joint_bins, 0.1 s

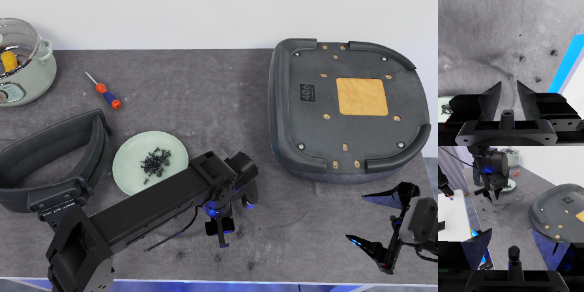R joints -30 70 53 -73 -55 -89, 228 -274 183, 42 71 -57, 86 -50 1, 87. L joints -48 120 96 -66 1 32, 267 8 53, 0 -1 -100, -99 -17 0, 34. Camera 11 -17 850, 49 3 -87, 2 -100 -2

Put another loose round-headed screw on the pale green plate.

128 128 128 128 128 128 255 128 129 129 128 128 128 100
